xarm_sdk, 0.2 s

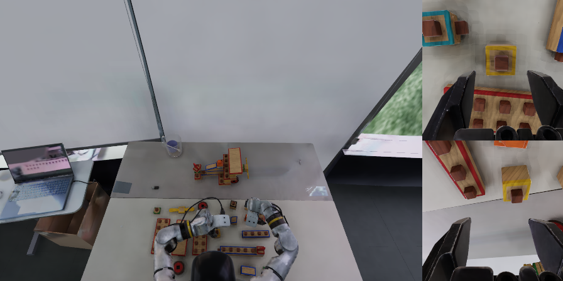R 388 -207 87, 47 -15 -87, 30 95 0, 50. L 276 -13 60, 1 -25 -97, -100 -6 1, 46. Camera -67 -1 1086, 65 -1 -76, -3 -100 -2
right.set_servo_cartesian([388.1, -206.9, 86.9, 180.0, 29.5, 162.5])
right.set_gripper_position(528)
left.set_servo_cartesian([276.1, -13.4, 59.7, 179.4, -14.6, -86.4])
left.set_gripper_position(477)

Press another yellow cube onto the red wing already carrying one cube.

right.set_servo_cartesian([387.9, -206.8, 86.8, 180.1, 29.4, 162.5])
right.set_gripper_position(520)
left.set_servo_cartesian([277.3, -15.5, 53.8, 179.5, -14.8, -86.7])
left.set_gripper_position(487)
